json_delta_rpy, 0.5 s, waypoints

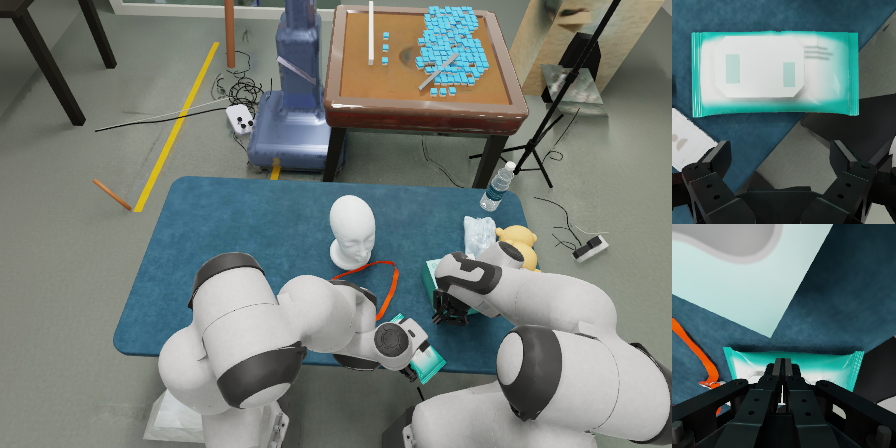R 294 -249 101, -18 32 -93, -75 -66 -8, 1. L 172 -130 73, 15 -17 -97, -73 -69 1, 85. Camera -129 28 1169, 56 4 -83, 8 -100 1

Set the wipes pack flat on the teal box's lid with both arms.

{"right": {"position": {"x": -7.1, "y": 4.1, "z": -26.1}, "rotation": {"roll": -3.5, "pitch": -3.0, "yaw": 0.9}, "grip": 0.00}, "left": {"position": {"x": 5.9, "y": 0.1, "z": -17.8}, "rotation": {"roll": 0.6, "pitch": -0.6, "yaw": 0.3}}}
